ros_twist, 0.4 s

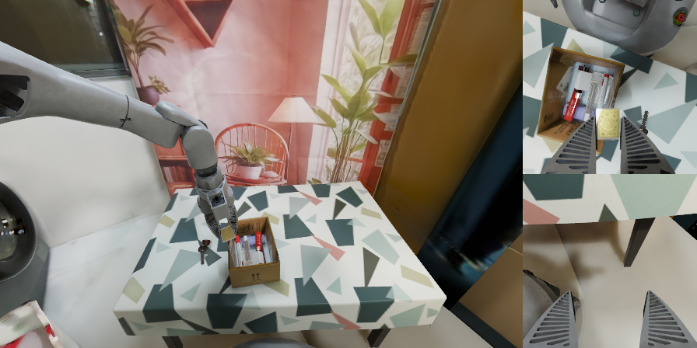R 242 -359 -182, 51 -1 -86, 0 -100 1, 119. L 513 148 143, 5 -10 -99, -39 91 -11, 41. Base. Camera 40 24 661, 85 2 -53, 1 -100 -1

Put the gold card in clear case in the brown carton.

right_twist: {linear: {x: 0.000, y: 0.000, z: 0.000}, angular: {x: 0.00, y: 0.00, z: 0.00}}
right_gripper: {position: 0.119}
left_twist: {linear: {x: 0.132, y: -0.187, z: -0.055}, angular: {x: -0.20, y: -0.08, z: -0.52}}
left_gripper: {position: 0.027}
cmd_vel: {linear: {x: 0.000, y: 0.000}, angular: {z: 0.000}}
